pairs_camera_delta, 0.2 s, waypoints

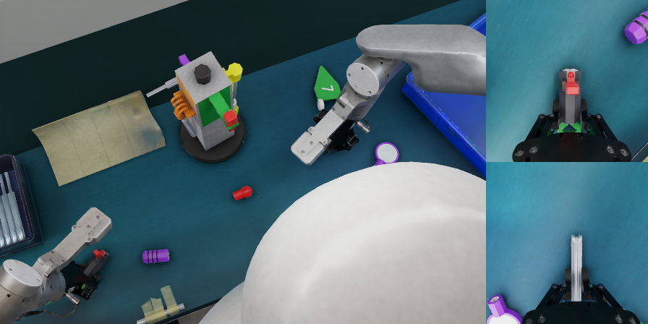R 163 -36 1068, -18 44 88, -71 -67 19, 12. L -283 203 1000, 15 8 99, 80 58 -17, 24. Camera 1034, 0 -27 -96

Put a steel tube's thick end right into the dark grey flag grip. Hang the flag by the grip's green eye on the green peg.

R: position x=-1 y=-6 z=-19 rotation rx=+0.3 ry=-0.7 rz=-0.4 grip=-12 | L: position x=+3 y=-6 z=-19 rotation rx=+0.0 ry=+0.3 rz=-0.1 grip=-24
